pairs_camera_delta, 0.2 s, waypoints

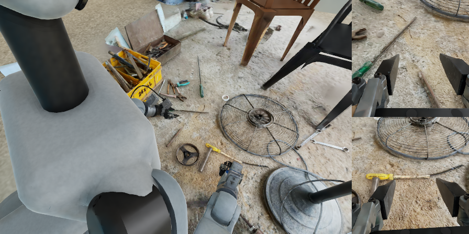R 271 230 802, 41 -20 89, 87 38 -31, 57. L -1 -26 1008, 65 4 76, 53 69 -49, 53. Camera 996, 0 -59 -81

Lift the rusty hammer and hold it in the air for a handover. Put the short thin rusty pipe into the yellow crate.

R: position x=+6 y=+24 z=+0 rotation rx=-4.0 ry=-6.8 rz=-13.6 grip=-1 | L: position x=-2 y=+14 z=+0 rotation rx=-2.4 ry=-3.4 rz=-0.6 grip=-7
